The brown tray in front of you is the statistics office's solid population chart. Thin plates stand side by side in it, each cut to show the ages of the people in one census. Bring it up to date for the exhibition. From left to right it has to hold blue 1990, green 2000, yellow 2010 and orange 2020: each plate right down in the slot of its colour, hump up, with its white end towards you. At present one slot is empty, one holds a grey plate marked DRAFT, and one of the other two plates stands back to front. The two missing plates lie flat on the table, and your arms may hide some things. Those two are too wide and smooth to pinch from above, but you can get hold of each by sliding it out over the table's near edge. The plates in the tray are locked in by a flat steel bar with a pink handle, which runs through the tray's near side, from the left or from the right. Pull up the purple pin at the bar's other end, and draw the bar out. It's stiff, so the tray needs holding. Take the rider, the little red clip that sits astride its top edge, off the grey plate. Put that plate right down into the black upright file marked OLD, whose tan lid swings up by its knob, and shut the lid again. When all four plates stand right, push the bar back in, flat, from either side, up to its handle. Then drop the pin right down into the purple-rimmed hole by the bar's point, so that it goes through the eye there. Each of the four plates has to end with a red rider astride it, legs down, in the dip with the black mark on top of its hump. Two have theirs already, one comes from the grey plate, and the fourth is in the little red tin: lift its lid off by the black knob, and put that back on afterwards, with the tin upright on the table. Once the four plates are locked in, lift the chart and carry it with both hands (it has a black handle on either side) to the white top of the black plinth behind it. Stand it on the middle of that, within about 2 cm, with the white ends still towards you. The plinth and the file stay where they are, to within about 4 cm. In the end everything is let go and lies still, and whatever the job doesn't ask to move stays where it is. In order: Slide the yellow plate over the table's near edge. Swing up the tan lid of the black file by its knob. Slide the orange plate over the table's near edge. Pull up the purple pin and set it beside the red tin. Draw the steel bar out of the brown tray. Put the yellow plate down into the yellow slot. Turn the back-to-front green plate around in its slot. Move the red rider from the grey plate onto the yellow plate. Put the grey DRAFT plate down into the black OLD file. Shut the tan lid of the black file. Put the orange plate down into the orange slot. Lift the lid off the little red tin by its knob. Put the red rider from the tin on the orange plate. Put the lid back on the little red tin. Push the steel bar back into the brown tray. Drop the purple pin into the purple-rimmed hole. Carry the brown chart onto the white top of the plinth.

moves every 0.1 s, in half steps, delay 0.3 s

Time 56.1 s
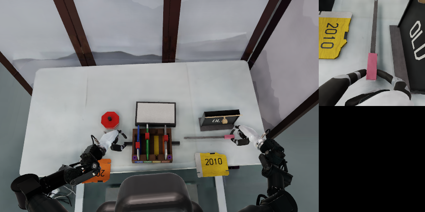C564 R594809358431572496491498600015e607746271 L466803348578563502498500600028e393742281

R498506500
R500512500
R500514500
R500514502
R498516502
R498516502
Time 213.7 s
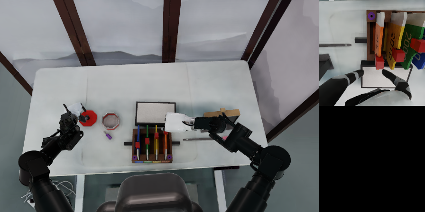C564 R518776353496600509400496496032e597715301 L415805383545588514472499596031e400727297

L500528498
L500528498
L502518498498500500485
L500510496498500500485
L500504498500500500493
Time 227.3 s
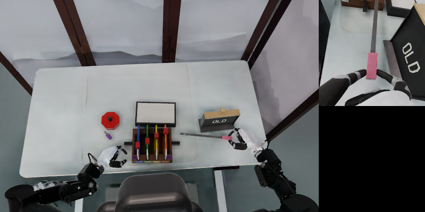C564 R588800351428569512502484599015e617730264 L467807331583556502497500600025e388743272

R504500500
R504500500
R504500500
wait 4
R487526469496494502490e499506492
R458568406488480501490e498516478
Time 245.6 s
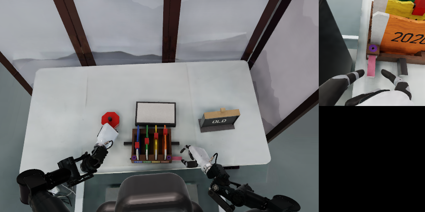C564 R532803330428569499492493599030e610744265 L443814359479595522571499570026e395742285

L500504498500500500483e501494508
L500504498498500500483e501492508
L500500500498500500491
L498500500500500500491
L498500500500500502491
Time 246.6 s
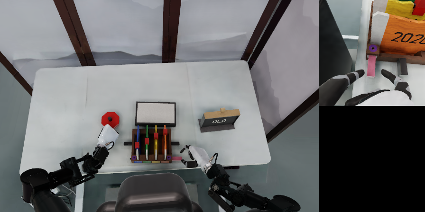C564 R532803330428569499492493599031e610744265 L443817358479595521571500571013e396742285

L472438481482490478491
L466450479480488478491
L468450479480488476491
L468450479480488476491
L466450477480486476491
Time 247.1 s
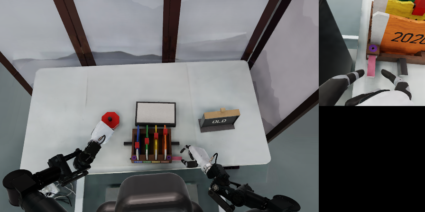C564 R532803330428569499492493599031e610744265 L441802354493599508566499575013e389732282

L477470488489492487491
L486490499
hold
hold
hold
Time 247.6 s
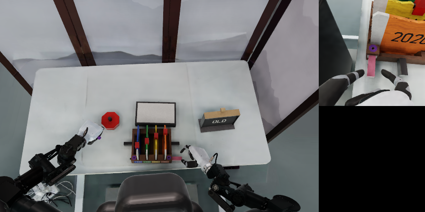C564 R532803330428569499492493599031e610744265 L436792350511599494559498581013e382724275

L515504493499500494491e502506500
L558516475492496473491e504526496
L613526450483490444491e509552491
L645528429475482423491e516574481
L648518423468470413491e521586470
L629506427462458410491e524592456
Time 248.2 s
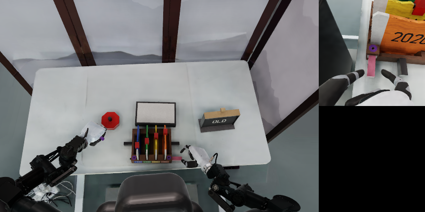C564 R532803330428569499492493599031e610744265 L443793347524597492556493582013e383727274

L600500441457452416491e529588444
L566500454458450428491e529576442
L539504467465456447491e525556448
L520506478477474468491e517536463
L511504489489490487491e510516483
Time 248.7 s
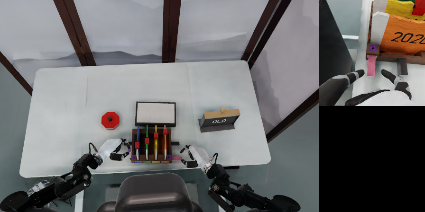C564 R532803330428569499492493599031e610744265 L473794334586550492515490598013e388745266

L504500496
L504496500
L502498500
hold
hold
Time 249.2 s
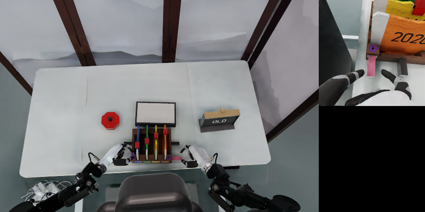C564 R532803330428569499492493599031e610744265 L476794330595533501498502600013e391752259

L502504498498500500491
L502510498494500499491
L502510498
L500508500
L500510500
L500512500
L500512498
L500514498
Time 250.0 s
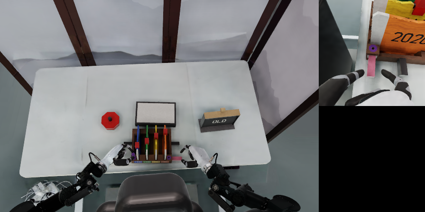C564 R532803330428569499492493599031e610744265 L477796330595532501498505600013e391753259

L500516498
L500518498
L500518496
L500518498
L500518498
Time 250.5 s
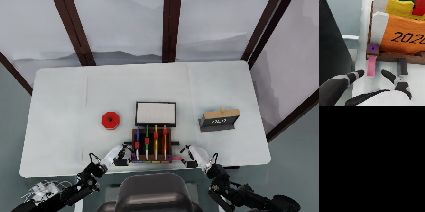C564 R532803330428569499492493599031e610744265 L477798331595532501498504600013e392754259

L500518498
L498518498
L498512498
L500506498
L500504498
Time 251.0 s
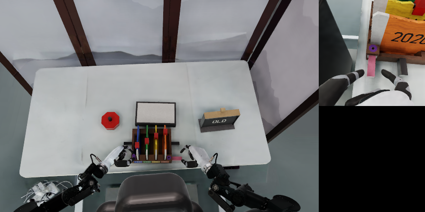C564 R532803330428569499492493599031e610744265 L477802330595532501498504600013e393755259

L500504498
L498504498
L498504498
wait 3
L500502498500500502521
L500502498500500502521
L500500500500500500513
L500496502500500498505
hold
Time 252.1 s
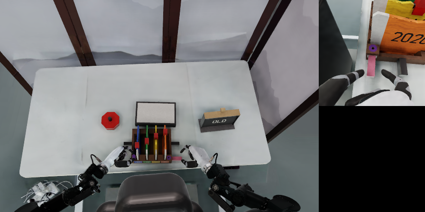C564 R532803330428569499492493599031e610744265 L477803330595533500498505600018e394755259

hold
hold
L488494501500500500509
L480492502500500500509
L478492500500500500506
L482494498
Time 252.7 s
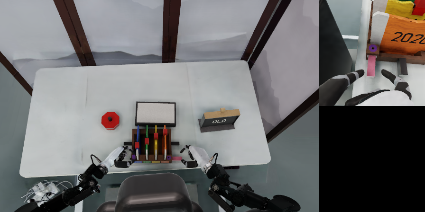C564 R532803330428569499492493599031e610744265 L476803330595532500498505600026e393755259

L486496499
L488496499
L486494499
L486494499
L492496499
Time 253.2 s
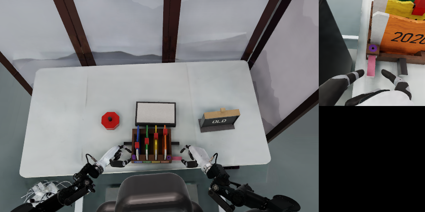C564 R532803330428569499492493599031e610744265 L472802330595532500498505600030e391752258

hold
hold
hold
hold
L496508520503502508500e507506513
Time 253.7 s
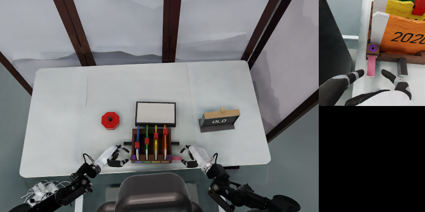C564 R532803330428569499492493599031e610744265 L469801330595532500498505600030e390751258

L484526571507504529500e524518542
L472532614508502543500e540524570
L479514602507500533500e536518564
L497498552505500512500e519508532
L505498514
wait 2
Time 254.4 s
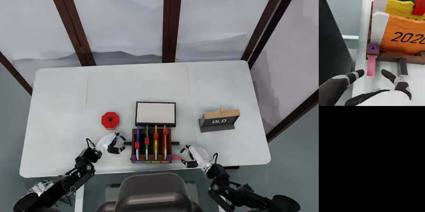C564 R532803330428569499492493599031e610744265 L464806347584554501499501600030e395754267

hold
R496500504e499498508
R489502511496498500500e493496528
R482504526494496497500e489490551
R474500542496494496500e482482571
R473492556499496494500e476472584
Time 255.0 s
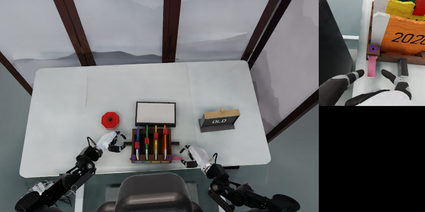C564 R531803330428569498491494599031e610744267 L465806348584554501499500600030e396755268

R480486564501496490500e472460588
R487480571503498488500e470452582
R495474572505500488500e471452572
R498474562505500488500e475456554
R498478542505500492500e483470535
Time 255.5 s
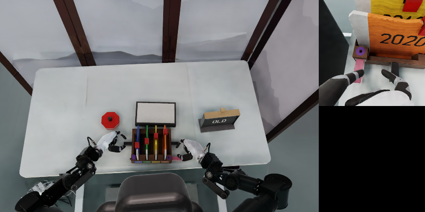C564 R528806339432573491488502599031e605738283 L465806348584554501499500600031e396755268

R496488520e493488515
R497496506
hold
hold
hold
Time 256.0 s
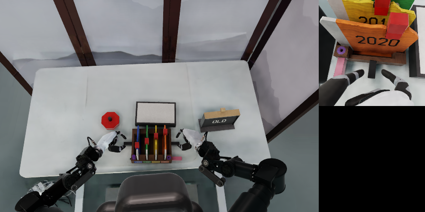C564 R528802349437578492489500599031e601730293 L465806348584554501499500600031e396755268

R496510500 L502506500
R494522499 L506510501
R494530497 L510512499
R492530495 L510514499
R492528495 L508514499
R492530495 L508514499
R492530495 L508514499
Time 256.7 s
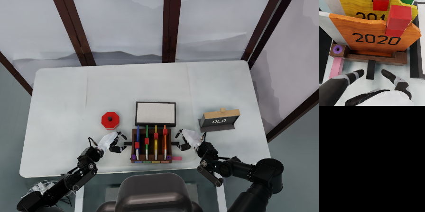C564 R527805349437578493489500599031e599732294 L466808348584554501499500600031e397756268

R492530495 L510516497
R492518495500498500483 L506510499500500500482
R496508496500500500483 L502504498500500500482
R498502498500500500492 L500500498500500500491
R500504496
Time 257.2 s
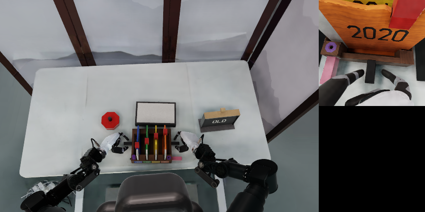C564 R525812349438578493489500599030e597736294 L467812348584554501499500600029e399757269

R500504496
R500502496
R500502498
R500502498498500500484 L500500500500500500485
R500502500498500500484 L500500500500500500485
R500500500500500500490 L500500500500500500489
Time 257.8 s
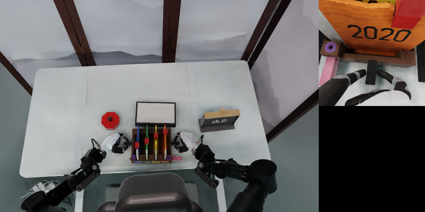C564 R525812349438578493488500599018e597737294 L468812348584555501499500600017e399758269

R500500500500500500490 L500500500500500500489
R500500500500500500490 L500500500500500500489
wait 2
R500494500 L500492500
R500486500 L500484500
R500474500 L500474502
R500466504 L502466504
R501456506 L501456506
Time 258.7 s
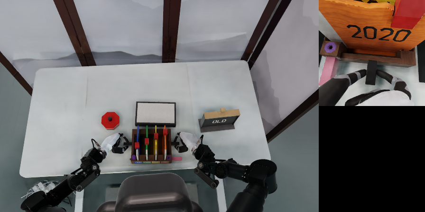C564 R525812348438578492488501599015e597736294 L467812348584555501499501600016e399757269

R501450506 L499448506
R499446508 L499444508
R499446508 L499446508
R501464506 L501464508
R501482506 L501482506
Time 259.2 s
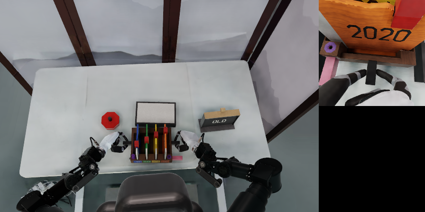C564 R525804348438578492488502599015e599732295 L467804347584555500499501600016e396755269

R500492504 L500492504
R500494504 L499492506
R500494504 L499492506
R500494504 L499494506
R500496502 L500494504
L500496502
hold
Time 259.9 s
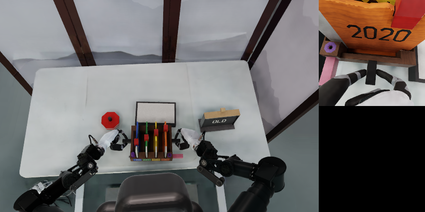C564 R525799348438578492488501599015e600729295 L468799348584555501499501600016e395753269

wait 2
R501500512 L501500514
R502500524 L502500524
R503500528 L503500530
R501500528 L503500530
R502502526 L501500528
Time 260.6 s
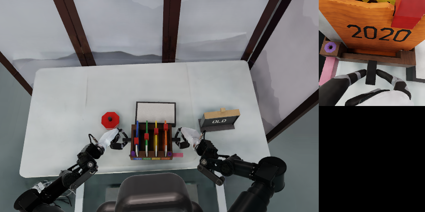C564 R525798350437578493488500599015e600729295 L468798349584554501499500600016e395753270

R502502526e486486517 L501502528
R502502526e486486519 L503502530
R501496532 L503500532e509490529
R501500530 L501502532e509488529
R500500526500502500490 L499500530500502502490
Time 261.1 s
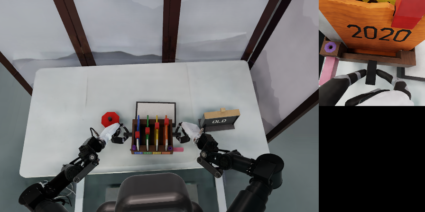C564 R526799357437577492489500599015e598728297 L469798356584554501499500600016e398753275

R500502526 L501500528
R502502526 L501502528
R501502528 L503504528
R503502528 L503504528
R502502526 L504504526
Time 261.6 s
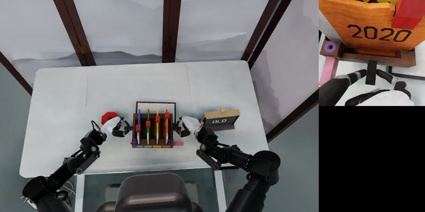C564 R527798364437578493489500599015e595727300 L469798364584555500500500600016e401752281

R502502526 L503502528
R502502526 L501502528
R501502528 L501502530
R501502528 L503504530500502500490
R502502526500502500490 L504502526
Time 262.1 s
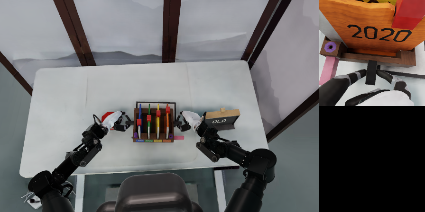C564 R527798371437578493489500599015e592728302 L470798371584555500500500600016e405751286

R500502524 L502502526
R502502526 L503502528
R501500530 L503502530
R501500528 L503502528
R502500526 L502502526
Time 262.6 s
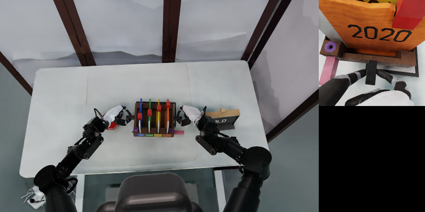C564 R528799377437578494490500599015e589728304 L470798378584554499501500600016e410750291

R500502524 L502502524
R500502522 L502504522
R500502520 L502504520
R500502518 L502504518
R499502516498502500490 L501504516
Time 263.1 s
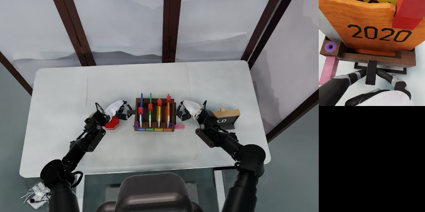C564 R529798384437578494490500600015e585729306 L471798385584554499501500600016e415748296

R499502514 L501504514
R499502512 L501502514
R501502512 L503502512
R501502510 L503502510
R499506506 L502506504
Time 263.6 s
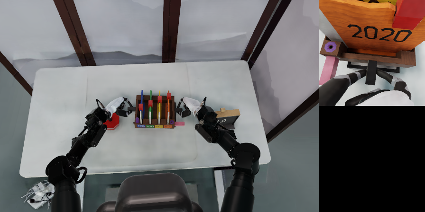C564 R529799388437578494491501600015e581730307 L471798389584554500501500600016e419747299

R500508502 L500510500
R500510500 L500512500
R500512498 L502512500
R500512498 L502512498
R498512500 L500512498
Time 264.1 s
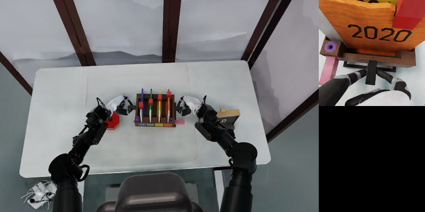C564 R529799390437578494491500600015e579731308 L471799391584554500500500600016e422746300

R498512500 L500512498
R498512498 L500512498
R500512498 L502512498
R500512498 L502512498
R500512498 L500512498
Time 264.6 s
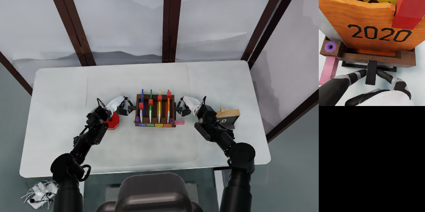C564 R529801390437578494491500600015e578732308 L471801391584554500500500600016e423746301

R498512498 L500512498
R498508498 L500508498
R500506498 L500506498
R500504498 L500504498
L500504498
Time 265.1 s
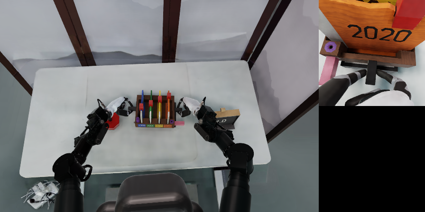C564 R529803390437578494491500600015e577733308 L471803391584554500500500600016e424747301

L500504498
R498504498 L500504498
L500504498
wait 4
R500502498500500500525 L500502498500502500525
R500502498500500500525 L500502498500502500525
R500502498500500500517 L500502498498502500516
R500500500500500500505 L502500500500500500505
hold
hold
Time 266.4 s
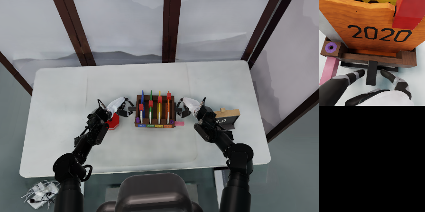C564 R529803390437578494491500600029e577733308 L471803391584555499501500600029e425747301

hold
R502480500 L498480500
R502460500 L496458498
R512438483 L480438478
R519428464 L462434456
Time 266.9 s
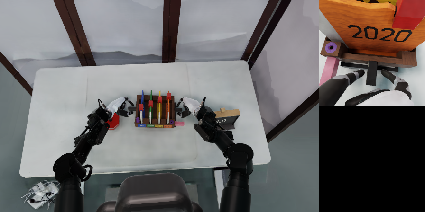C564 R529803389437578494491501600030e578732307 L472802391584555499501500600030e423746300

R529424448 L445436441
R533424443 L442438436
R525452466 L461466462
R517480493 L479492488
R506494503 L496500498
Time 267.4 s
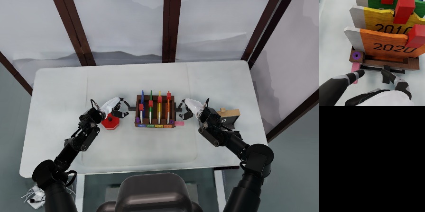C564 R530789380437577493490501599030e590724304 L467787381584554498502500600030e408745294

R504496502
R504496502
R502496502
hold
hold
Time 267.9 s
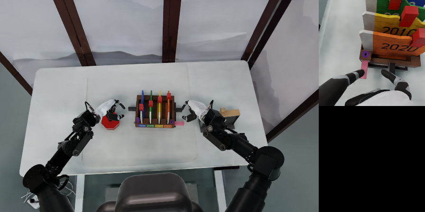C564 R533785377437578494491501600030e595720302 L463784378584555499502500600030e403744290

hold
hold
hold
hold
hold
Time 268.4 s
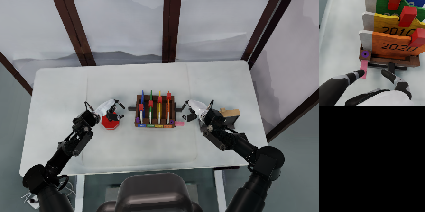C564 R533785377437578494491500600030e595720302 L463784378584555499501500600030e402744290

hold
hold
hold
hold
hold
